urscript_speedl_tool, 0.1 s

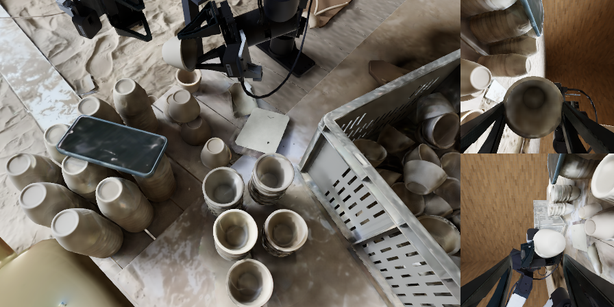R -163 364 457, 65 5 -76, -4 100 3, 66. L -69 391 412, -95 23 -23, -25 -97 4, 67. Camera 574, 0 89 45, 100 0 0

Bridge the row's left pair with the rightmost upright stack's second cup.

speedl(in_tool([0.000, 0.000, 0.000, 0.04, -0.01, 0.00]), a=5) # right
rq_move(86) # right
speedl(in_tool([-0.053, 0.004, 0.001, -0.22, 0.05, -0.16]), a=5) # left
rq_move(88) # left
